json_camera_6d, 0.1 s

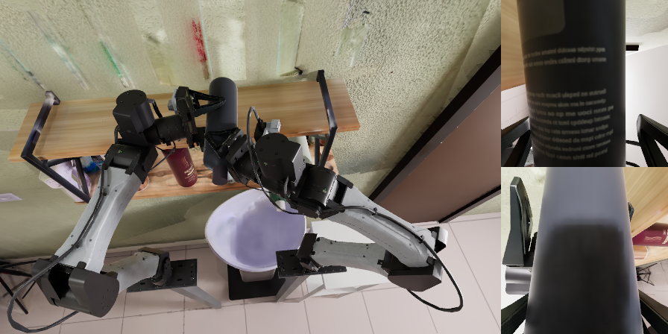R -72 -46 592, -76 -41 51, 26 52 81, 71. L -72 -118 632, 94 -28 22, 4 -54 -84, 97. Camera 884, -2 -51 -86
{"right": {"position": [-0.072, -0.046, 0.592], "rotation": [0.596, -0.751, 0.284, 0.264, 0.517, 0.814], "gripper": 0.071}, "left": {"position": [-0.072, -0.118, 0.632], "rotation": [-0.349, -0.795, 0.496, 0.036, -0.540, -0.841], "gripper": 0.097}}

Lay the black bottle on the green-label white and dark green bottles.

{"right": {"position": [-0.064, -0.058, 0.565], "rotation": [0.604, -0.750, 0.269, 0.204, 0.471, 0.858], "gripper": 0.030}, "left": {"position": [-0.076, -0.110, 0.645], "rotation": [-0.332, -0.784, 0.525, 0.049, -0.570, -0.820], "gripper": 0.098}}
